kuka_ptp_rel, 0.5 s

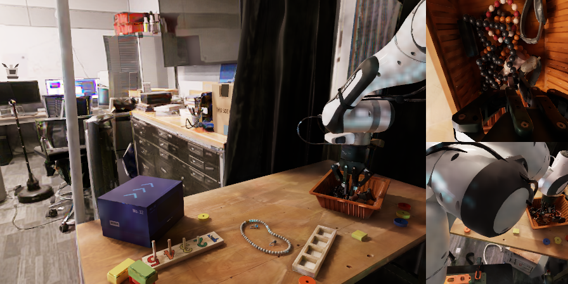R joints -37 25 -8 -108 6 132 -138, 447 -444 60, 0 0 -100, -100 2 0, 10. Camera 128 478 466, 70 -67 -25, -69 -72 -3

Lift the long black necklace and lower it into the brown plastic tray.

PTP_REL {A1 0.21, A2 -0.12, A3 0.13, A4 -1.26, A5 0.00, A6 1.16, A7 0.24}
GRIP(0.3)
